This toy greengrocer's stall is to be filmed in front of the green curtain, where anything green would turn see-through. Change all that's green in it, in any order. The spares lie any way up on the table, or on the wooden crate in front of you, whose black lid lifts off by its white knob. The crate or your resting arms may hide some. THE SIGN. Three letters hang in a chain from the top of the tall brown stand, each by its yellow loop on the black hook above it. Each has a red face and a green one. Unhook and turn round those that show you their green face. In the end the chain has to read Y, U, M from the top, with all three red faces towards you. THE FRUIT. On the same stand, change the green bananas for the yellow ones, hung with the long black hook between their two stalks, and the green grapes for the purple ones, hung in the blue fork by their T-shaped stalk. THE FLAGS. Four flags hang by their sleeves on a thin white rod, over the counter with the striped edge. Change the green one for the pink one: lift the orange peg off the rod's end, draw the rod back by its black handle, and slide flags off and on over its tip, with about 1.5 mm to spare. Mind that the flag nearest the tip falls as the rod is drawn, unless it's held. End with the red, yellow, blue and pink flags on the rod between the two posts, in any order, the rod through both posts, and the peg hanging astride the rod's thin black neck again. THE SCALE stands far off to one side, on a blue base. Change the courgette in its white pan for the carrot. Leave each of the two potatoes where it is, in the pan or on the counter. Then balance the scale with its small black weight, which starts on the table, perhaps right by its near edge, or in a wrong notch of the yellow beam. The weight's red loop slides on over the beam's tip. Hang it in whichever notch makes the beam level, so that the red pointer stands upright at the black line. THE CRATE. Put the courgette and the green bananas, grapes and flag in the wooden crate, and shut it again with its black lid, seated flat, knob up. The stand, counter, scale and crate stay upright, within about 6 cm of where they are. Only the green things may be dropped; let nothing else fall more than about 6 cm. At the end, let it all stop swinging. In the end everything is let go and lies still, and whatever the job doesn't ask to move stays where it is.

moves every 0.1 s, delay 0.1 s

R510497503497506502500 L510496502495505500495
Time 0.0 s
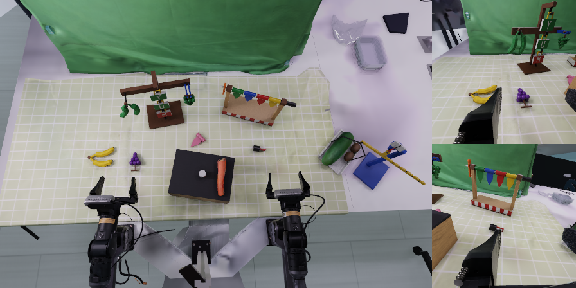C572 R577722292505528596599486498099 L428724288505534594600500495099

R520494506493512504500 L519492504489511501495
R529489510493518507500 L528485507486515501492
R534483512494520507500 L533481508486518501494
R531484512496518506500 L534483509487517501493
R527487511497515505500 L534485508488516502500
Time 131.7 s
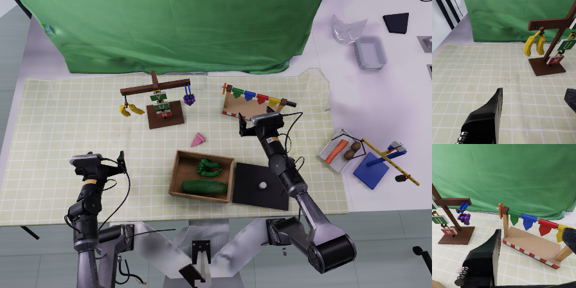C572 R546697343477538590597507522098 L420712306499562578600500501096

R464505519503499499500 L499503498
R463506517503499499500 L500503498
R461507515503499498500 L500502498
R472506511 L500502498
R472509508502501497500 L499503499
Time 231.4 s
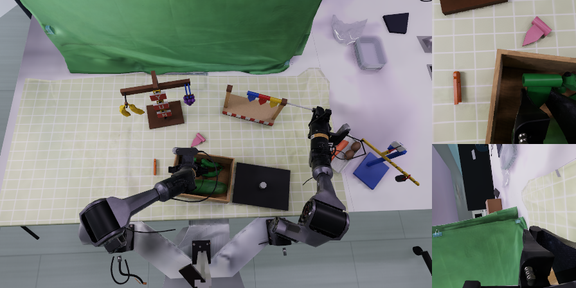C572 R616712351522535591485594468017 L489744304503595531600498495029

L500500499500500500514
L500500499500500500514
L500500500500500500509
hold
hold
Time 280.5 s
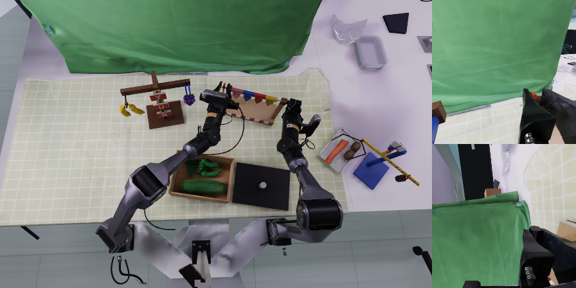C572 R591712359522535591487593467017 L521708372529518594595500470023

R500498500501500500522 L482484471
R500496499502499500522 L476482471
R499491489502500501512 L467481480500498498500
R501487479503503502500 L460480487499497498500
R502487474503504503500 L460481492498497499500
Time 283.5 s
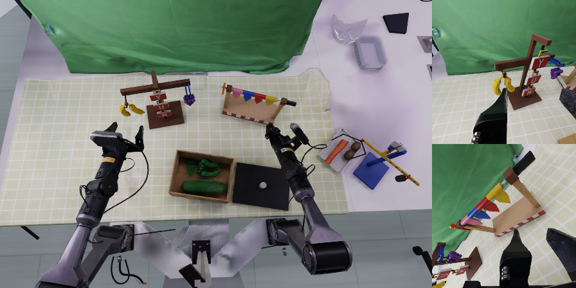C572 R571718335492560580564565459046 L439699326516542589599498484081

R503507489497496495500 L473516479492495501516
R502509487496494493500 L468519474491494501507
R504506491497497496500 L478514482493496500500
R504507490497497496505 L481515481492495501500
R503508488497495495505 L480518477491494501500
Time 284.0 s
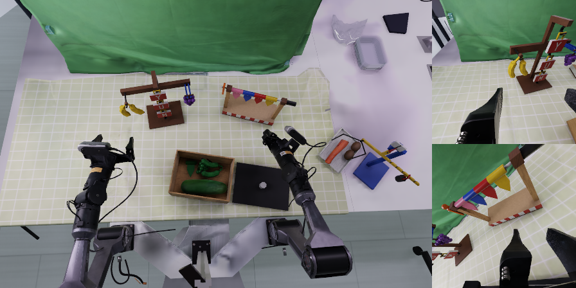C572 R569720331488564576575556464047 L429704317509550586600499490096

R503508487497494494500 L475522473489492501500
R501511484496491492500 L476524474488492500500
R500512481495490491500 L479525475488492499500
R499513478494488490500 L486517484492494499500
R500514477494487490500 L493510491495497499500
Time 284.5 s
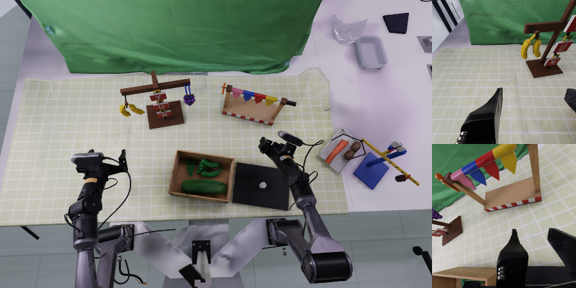C572 R566724324484570569588542477050 L421711307500561579600500499096

R500514476494486489505 L497503497
R500514476494486489505 L498502498
R500514475494487490505 L498501499
R501515475494486490500 L498500499
R502515474494486490500
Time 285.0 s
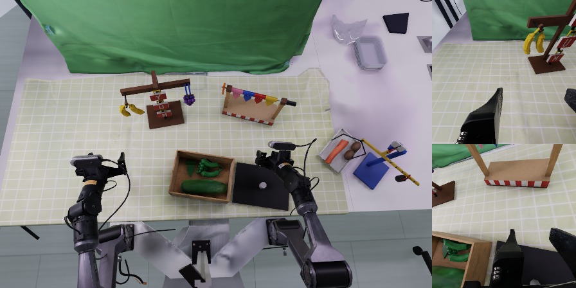C572 R563729314481579559597524500057 L420713306499563577600500501096

R502515474494486491500
R502514473494485491500
R502514473494485491500
R502514472494485491500
R503514472493486492500
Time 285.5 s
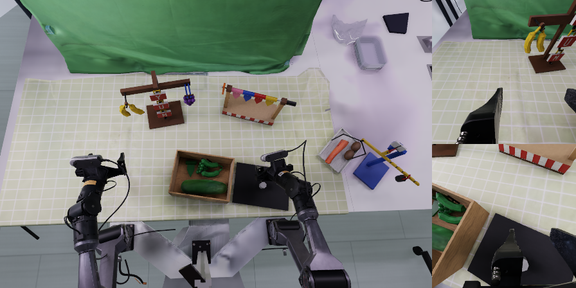C572 R562735303479586547596509527057 L420713305500564577600499501096

R503510481495492495500
R503509484496494496500
R503508485497495497500
R503508485496494497500
R502507487496496498500
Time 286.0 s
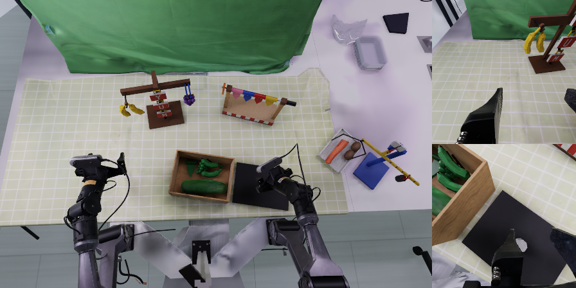C572 R562738294480591537589501545057 L420713305500564577600499501096

R502506490497498499500
R503505491498499500500
R502505491498499500500
R502505491497500500500
R502506492497500500500
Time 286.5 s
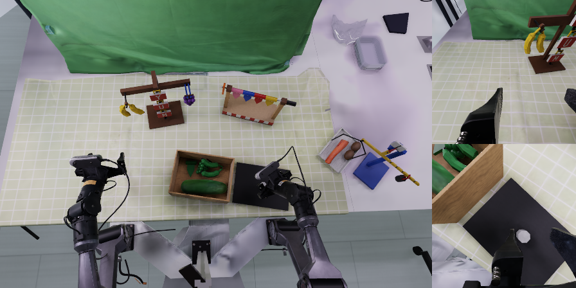C572 R563740290480593532584499555057 L420712305500564577600499501096

R502505493
R502504496499503501500
R502503498499505501500
R502502500499505502500
R502502500499506502500
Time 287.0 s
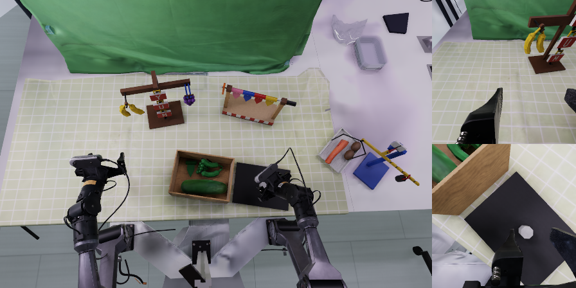C572 R563741288481594529581498559057 L420712305500564577600499501096

R501502501499506502500
R501502501500506502500
R501501501500506502500
R501501502500504502500
R500499503501503501500
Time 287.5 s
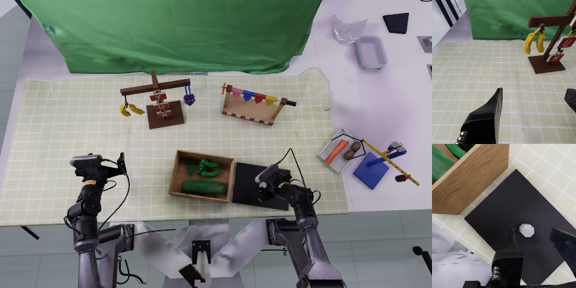C572 R563741287481594529583500556057 L420712305500564577600499501096

R500499502
hold
hold
hold
R499510500500499500493
R498521500499500500493
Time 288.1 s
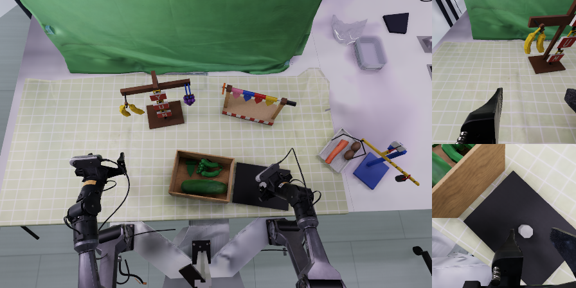C572 R564742288481594530584500554056 L420712305500564577600499501096

R499526500500500500491
R499527501500499500495
R499521501
R499516502501499500500
R499509501
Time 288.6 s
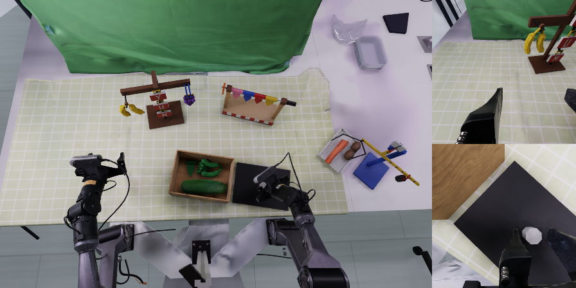C572 R563750288481593531585499553046 L420712305500564577600499501096

R499505500
R499503500
R499503499
R499502499
R500502498
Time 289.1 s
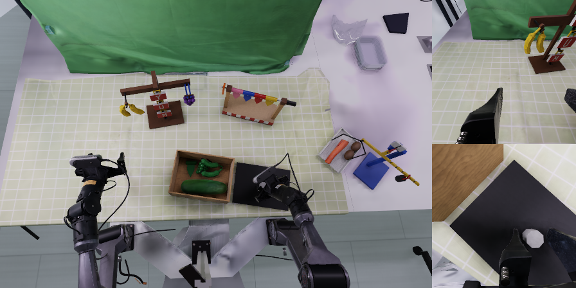C572 R563752288481593532585499553046 L420712305500564577600499501096

R500501499
hold
hold
hold
hold
R500500499500500500468
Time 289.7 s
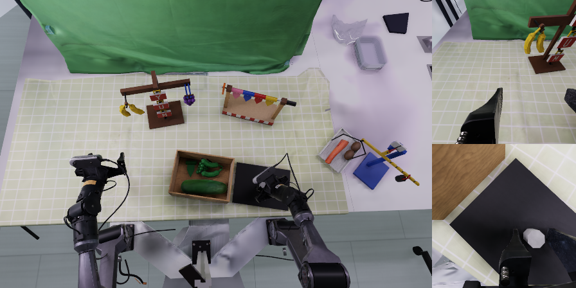C572 R563752288481593532584499554046 L420712305500564577600499501096

R500500500500500500468
R499500500500500500482
R500500500500500500492
R500500500500500500492
R500500500500500500492
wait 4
R500481500
R501462501502501500490
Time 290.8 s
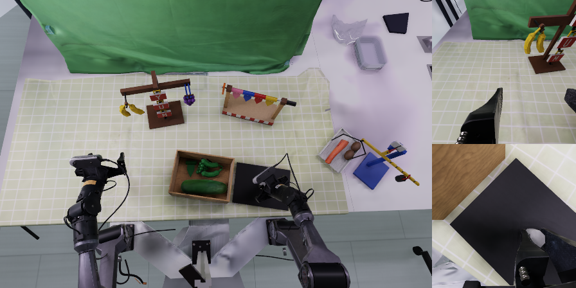C572 R563752288481593531584499554024 L420712305500564577600499501096

R501446499
R501438498500500500490
R497443498
R492449498
R480465501499501499490
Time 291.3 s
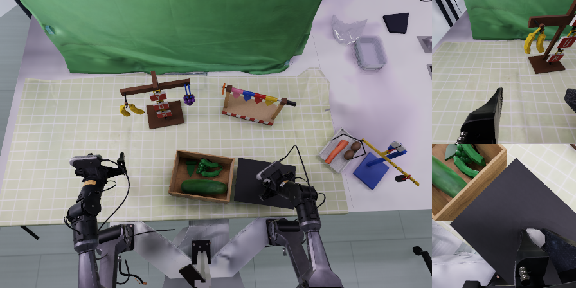C572 R562732288480593531584500555024 L420712305500564577600499501096

R471478503
R462489506499502499490
R457495510
R447496515502503500490
R439495517504502501490
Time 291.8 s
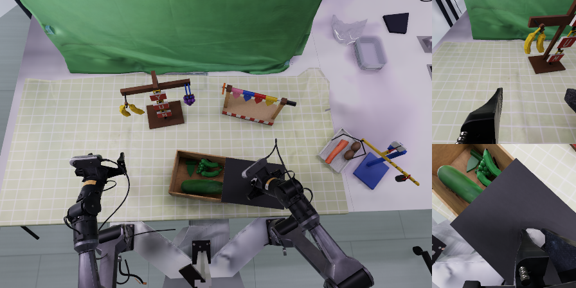C572 R547726288481595526583501556024 L420712305500564577600499501096

R434493518504502502490
R432493518504502502490
R431493517504502502490
R430494517504501503490
R438492515504501503490
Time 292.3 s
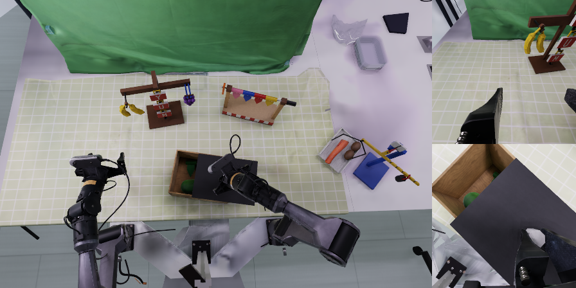C572 R521727292483595527584500555024 L420712305500564577600499501096

R446491514504501504490
R462491510504501503490
R474493508503500503490
R486498506503500503490
R492502505503500503490
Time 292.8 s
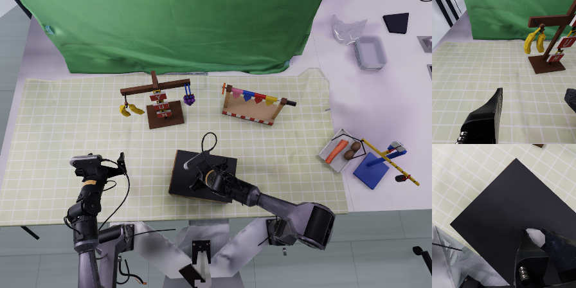C572 R503727295482594528584500554024 L420712305500564577600499501096

R494500504503500503490
R496499504503499502490
R497497503
R497496503
R497496503
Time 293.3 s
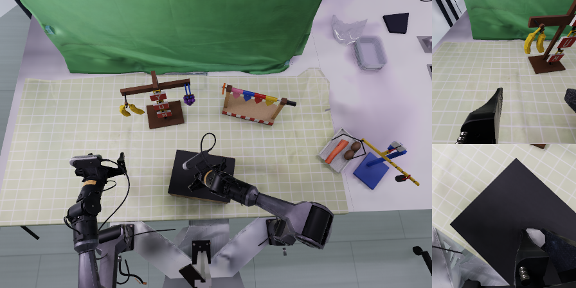C572 R502728295480594529584501554024 L420712305500564577600499501096

R497496503
R498497503
R498497502
R499498501
hold
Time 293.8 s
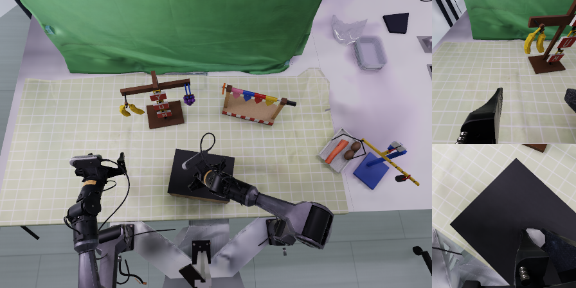C572 R502727295479593530584501555024 L420712305500564577600499501096

hold
R501500501
R502502502500501500490
R502505502
R502507501
R502508500
R502509500
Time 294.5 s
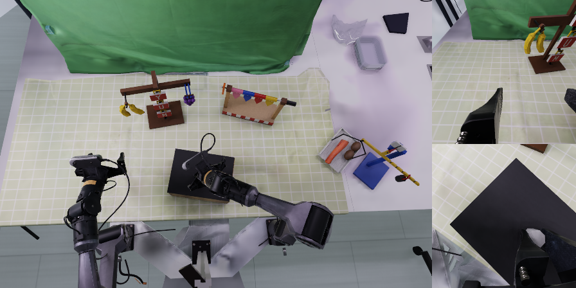C572 R502728296479593531584501555024 L420712305500564577600499501096

R502507500
R502505500
R501504500
R501504500
R502504501
R501503501
R501503500
R501503500
R501503500
R501502500
R501502500
R501502500
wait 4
R501501500499500500529
